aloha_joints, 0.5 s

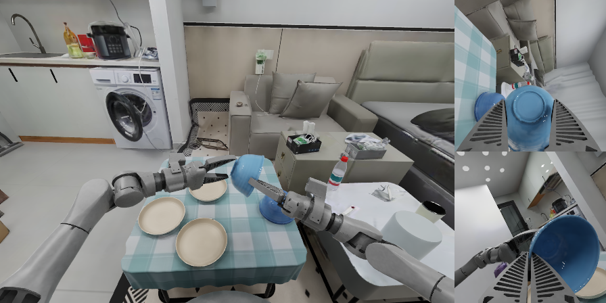R joints -55 -55 -25 -98 77 7 48, 499 -75 298, 49 86 16, 80 -37 -47, 1. L joints 40 31 7 -95 -113 54 9, 584 6 290, 50 -85 -17, -12 -27 96, 91. Base. Camera 44 21 713, 84 -1 -55, 0 -100 2
[0.690, 0.539, 0.127, -1.652, -1.973, 0.935, 0.159, 0.76, -0.955, -0.967, -0.438, -1.704, 1.337, 0.127, 0.831, 0.01, 0.000, 0.000, 0.000]

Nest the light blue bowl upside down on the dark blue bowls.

[0.679, 0.521, 0.141, -1.649, -1.959, 0.920, 0.165, 0.38, -0.955, -0.967, -0.436, -1.704, 1.339, 0.126, 0.832, 0.00, 0.000, 0.000, 0.000]
